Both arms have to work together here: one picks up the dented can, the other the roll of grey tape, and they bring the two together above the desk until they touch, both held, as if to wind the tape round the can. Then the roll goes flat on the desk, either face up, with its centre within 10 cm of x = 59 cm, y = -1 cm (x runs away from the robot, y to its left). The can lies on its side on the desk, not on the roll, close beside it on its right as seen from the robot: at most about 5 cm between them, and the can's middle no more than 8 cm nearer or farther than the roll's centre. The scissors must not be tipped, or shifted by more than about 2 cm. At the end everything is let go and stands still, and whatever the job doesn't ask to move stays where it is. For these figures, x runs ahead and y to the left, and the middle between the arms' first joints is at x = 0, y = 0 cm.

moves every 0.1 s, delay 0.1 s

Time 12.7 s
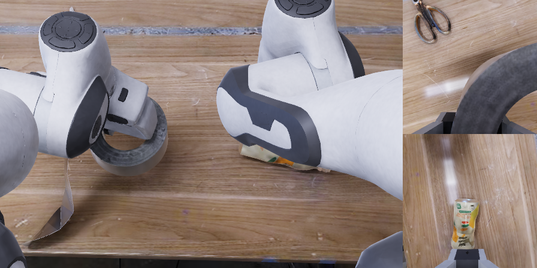C565 R533735373502600503519497598000e556619275 L459743365498600502596503471028e442618275

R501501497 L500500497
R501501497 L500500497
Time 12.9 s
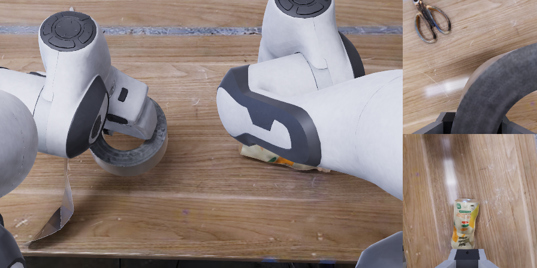C565 R533735373502600503519497598000e556619275 L459743365498600502596503471028e442618275

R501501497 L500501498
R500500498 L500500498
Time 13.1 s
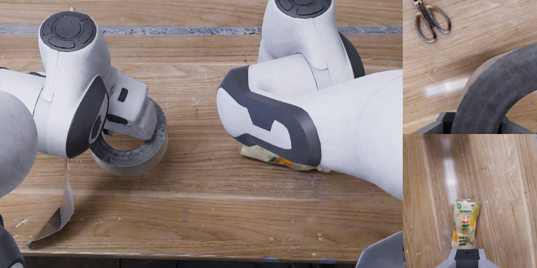C565 R533735372502600503519497598000e556619275 L459743365498600502596503471028e442618275

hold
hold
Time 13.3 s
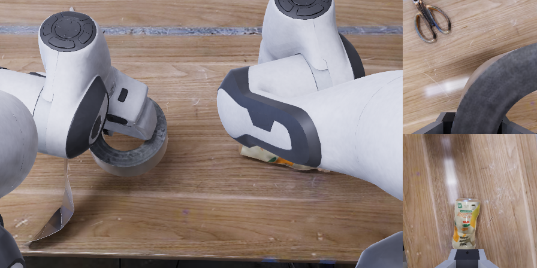C565 R533735372502600502519497598000e556619275 L459743365498600502596503471028e442618275

hold
R507512496499501501540 L500500498
R514525493499503501540
R515527493499503501540
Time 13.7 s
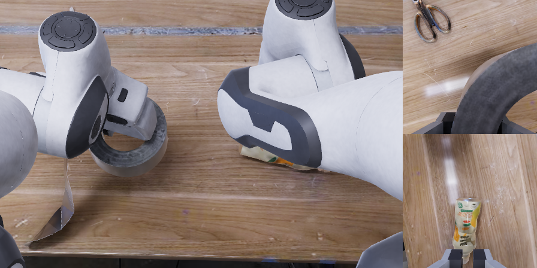C565 R534736371502600502519498598021e556619275 L459743365497600501596503471028e442618275

R514535497500503502540
R510538501501503502531
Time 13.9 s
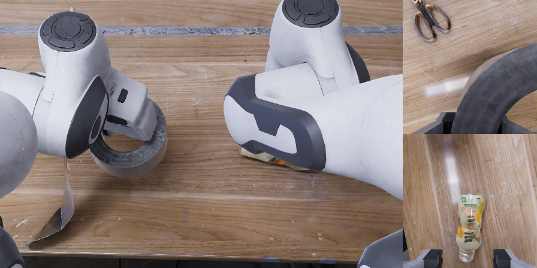C565 R537739369503600500521500598053e557619276 L459743364497600501596503471028e442618275

R508539503501503502518
R507537504501502502500
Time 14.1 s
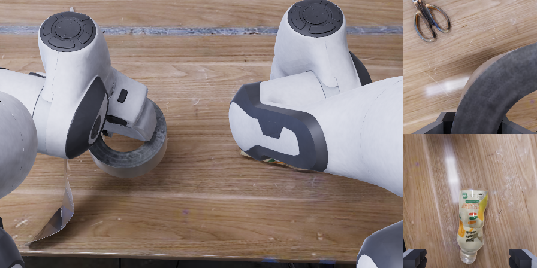C565 R539744368502600499522500598077e557620278 L459743364497600501596503471028e442618275

R505532505502502502500
R504527506502502502500
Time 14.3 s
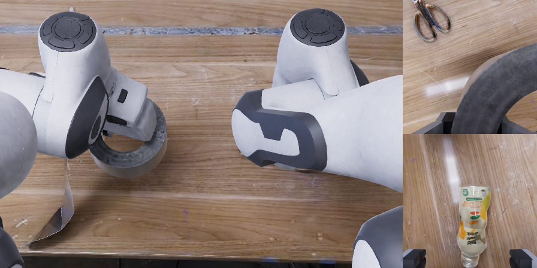C565 R540748367502600499523501597078e557621281 L459743364497600501596503471028e442618275

R503523507502502502500
R502520507502502502500
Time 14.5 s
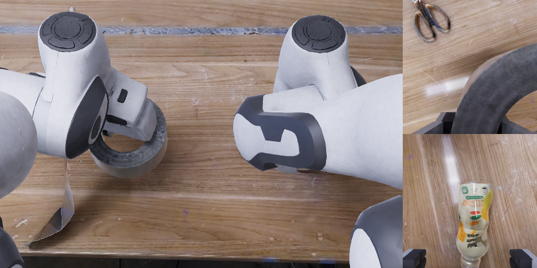C565 R540751367502600499524501597078e557622283 L459743364498600501596503471028e442618275

R502518507502502502500
R501518507502503502500
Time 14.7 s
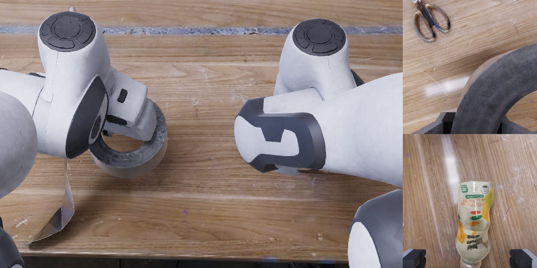C565 R541754367501600498524501597078e557623284 L459743364498600501596502471028e442618275

R501518507502503502500
R501517507502503501500
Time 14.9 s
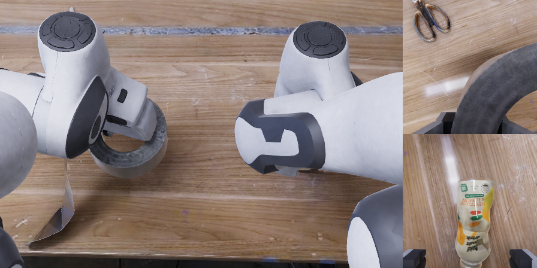C565 R541755367501600498524501597078e557623285 L459743364498600501596502471028e442618275

R501514507502502501500
R501511507
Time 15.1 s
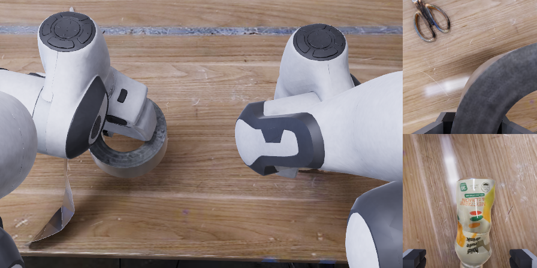C565 R541756367501600498525501597078e557624286 L459743364498600501596502471028e442618275

R500509507
R500508507
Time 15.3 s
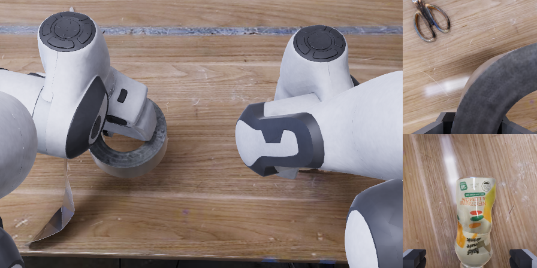C565 R541757367501600498525502597078e557624286 L459743364498600501596502471028e442618275

R500508507
R500508507
R500508507
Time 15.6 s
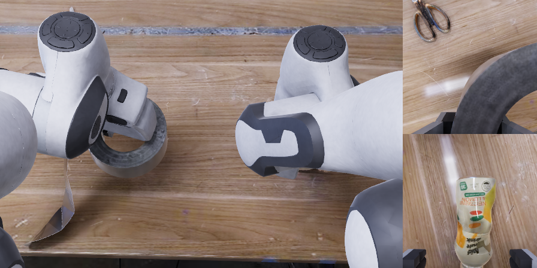C565 R541757367501600498525501597078e557624287 L459743364498600501596502471028e442618275

R500507506
R499506505
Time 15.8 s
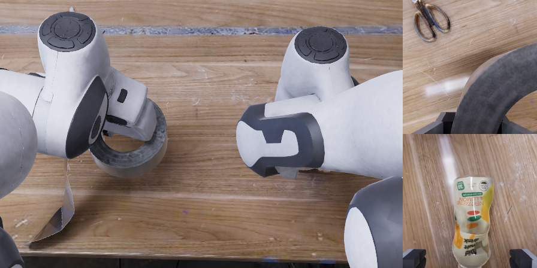C565 R542758368501600500526500597078e557625287 L459743364498600501596502471028e442618275

R498503504
R497500504
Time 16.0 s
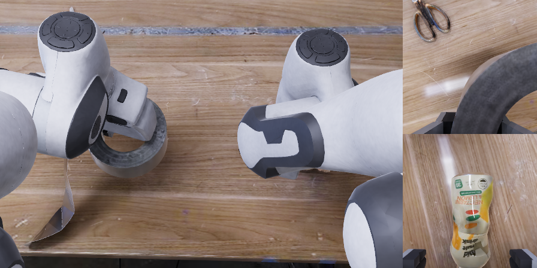C565 R542759368501600500526500597078e557625288 L459743364498600501596502471028e442618275

R497499504
R497499504
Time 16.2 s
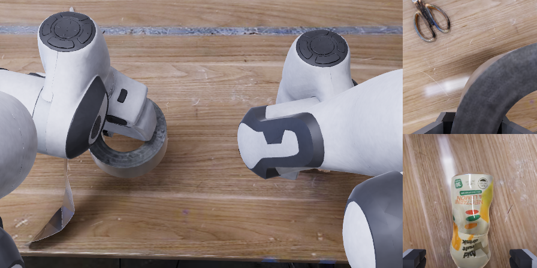C565 R542759368501600500526500596078e557625288 L459743364498600501596502471028e442618275

R497499504
R497499504
R497499503
R497499502
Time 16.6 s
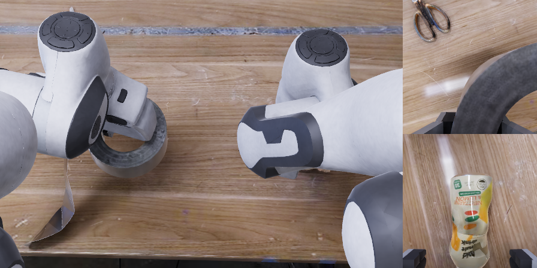C565 R542759368501600500526500597078e556625288 L459743364498600501596502471028e442618275

hold
hold
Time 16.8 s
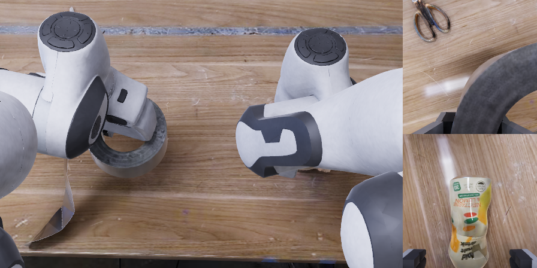C565 R541759368500600501526499597078e556625288 L459743364498600501596502471028e442618275

hold
hold
R496505503
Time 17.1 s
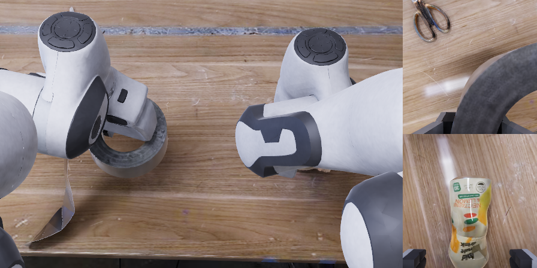C565 R541758368500600501526499596078e556625288 L459743364498600501596502471028e442618275

R493510505499501501500
R493520505
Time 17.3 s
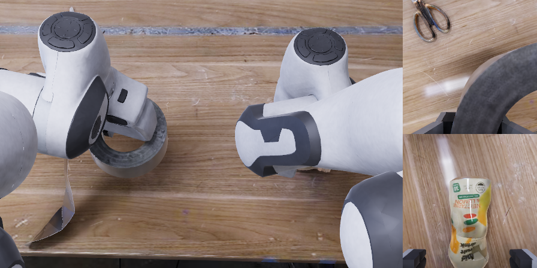C565 R541759369500600500526500596078e556626289 L459743364498600501596502471028e442618275

R494527504499502500500
R496530503
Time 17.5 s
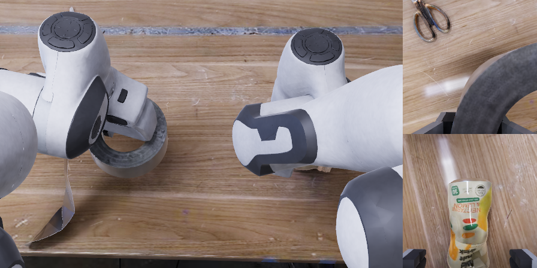C565 R540761369500600500527500596078e555627291 L459743364498600501596502471028e442618275

R498523503
R499519503
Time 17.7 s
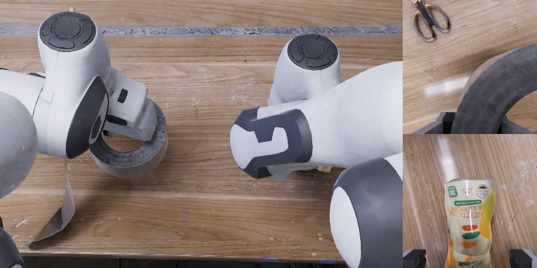C565 R539765369500600499528501596078e555629294 L459743364498600501596502471028e442618275

R500515503
R500513503
